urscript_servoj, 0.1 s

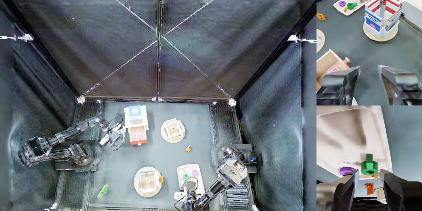R joints 46 27 9 -23 87 153, -182 -186 53, 63 -8 -77, 14 99 1, 30. L joints 41 -28 48 -43 66 95, 46 214 183, -39 -52 -76, -79 62 -2, 28. Camera -224 9 1256, 44 -1 -90, 1 -100 2
servoj([0.8037, 0.4772, 0.1560, -0.3951, 1.5131, 2.6710]) # right
rq_move(129) # right
servoj([0.7204, -0.4895, 0.8406, -0.7551, 1.1532, 1.6635]) # left
rq_move(137) # left

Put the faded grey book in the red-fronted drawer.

rq_move(131) # right
servoj([0.5647, -0.4299, 0.7732, -0.7567, 1.1304, 1.6471]) # left
rq_move(139) # left
